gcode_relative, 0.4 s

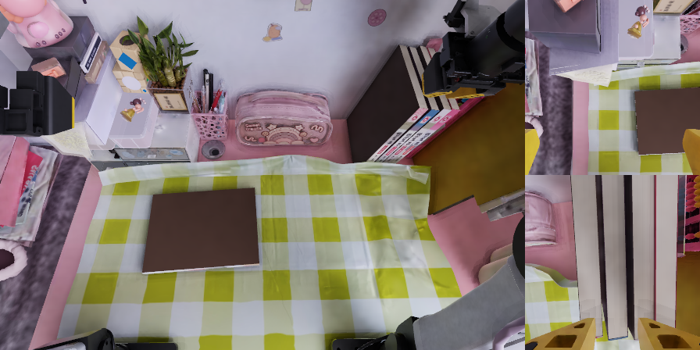R 383 -305 249, 30 2 -96, -6 -100 -4, 26. L 276 276 312, 47 1 -88, 0 -100 -1, 94. Camera 54 -7 562, 49 -2 -87, -2 -100 1

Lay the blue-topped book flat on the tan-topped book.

T1 G91 G1 X0.3 Y-0.1 Z-1.7 A0.0 B0.0 C0.0 S21.7
